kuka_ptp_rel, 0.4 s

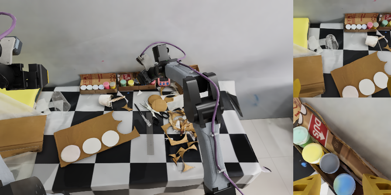R joints 13 136 112 -23 -22 -21, 583 -29 87, 53 51 -68, 69 -72 -1, 40. L joints 26 78 104 -76 18 19, 299 317 361, 69 -2 -72, -1 -100 1, 93. Camera -110 2 723, 66 -5 -75, -7 -100 0

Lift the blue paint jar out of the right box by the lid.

R: PTP_REL {A1 0.01, A2 0.68, A3 -1.62, A4 2.25, A5 0.01, A6 0.01}
R: GRIP(39.5)
L: GRIP(93.0)
